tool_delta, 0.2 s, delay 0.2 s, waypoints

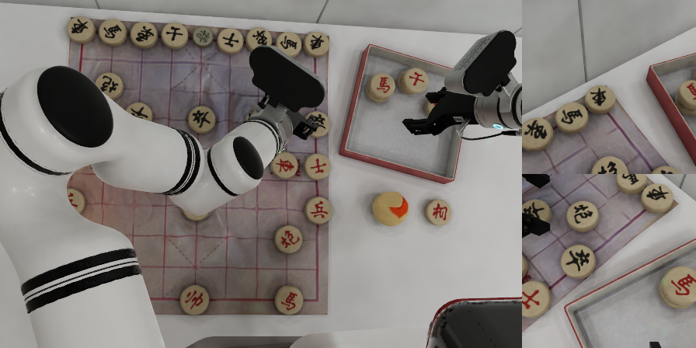R 360 786 247, -27 93 24, 67 0 74, 56. L 140 780 240, 32 84 44, 81 0 -59, 57. Camera 870, 11 98 17, 99 -11 0

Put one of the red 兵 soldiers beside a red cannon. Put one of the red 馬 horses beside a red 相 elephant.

R472527489501500499501 L532534521497500503501
